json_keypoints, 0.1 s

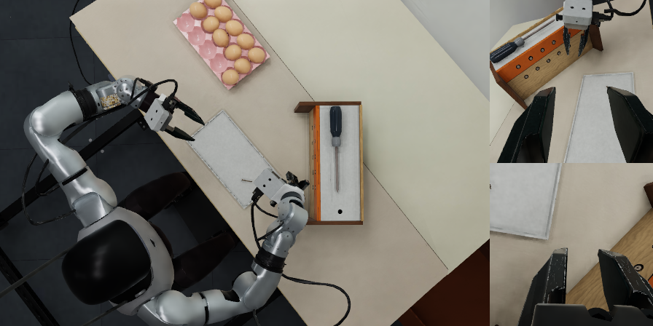R 376 -56 88, 26 44 -86, 89 24 39, 23. L 259 152 206, 41 -87 -26, -89 -32 -32, 40. Camera 288 -3 1221, 2 3 -100, 83 -56 0
{"right": {"points": [345.4, -108.6, 191.5, 357.1, -60.9, 79.9, 395.3, -50.5, 96.7]}, "left": {"points": [210.4, 257.4, 237.4, 232.7, 142.8, 196.6, 286.1, 162.1, 215.5]}}

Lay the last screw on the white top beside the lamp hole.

{"right": {"points": [343.2, -102.7, 182.3, 338.9, -56.4, 69.5, 376.3, -39.2, 83.5]}, "left": {"points": [210.4, 257.4, 237.4, 232.4, 142.7, 196.5, 286.4, 162.2, 215.6]}}
